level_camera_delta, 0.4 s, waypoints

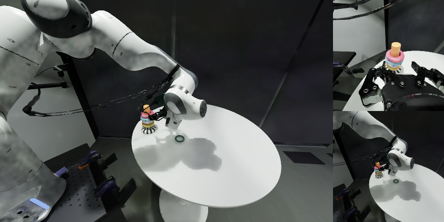R -80 355 604, -65 42 64, 70 0 71, 88. Camera 513, -1 49 87, 100 2 0

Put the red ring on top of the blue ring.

R506496492500500500500
